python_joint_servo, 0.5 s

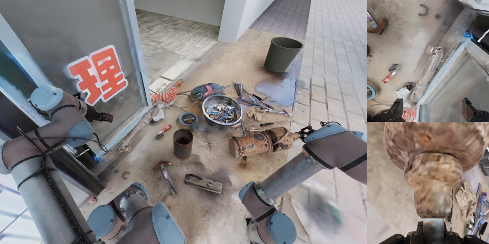R joints 29 -61 94 -116 -45 4, 577 -767 121, 58 40 -71, 69 23 69, 26. L joints -45 -54 -110 -84 69 42, 383 449 419, 49 -1 -87, 0 100 -1, 87. Camera -100 52 981, 66 0 -75, 3 -100 3
right.servo_j([0.504, -1.073, 1.644, -2.032, -0.785, 0.065])
right.gripper.move(0.026)
left.servo_j([-0.780, -0.947, -1.919, -1.473, 1.213, 0.731])
left.gripper.move(0.087)

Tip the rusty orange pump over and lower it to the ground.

right.servo_j([0.486, -0.922, 1.572, -1.952, -0.738, 0.028])
right.gripper.move(0.000)
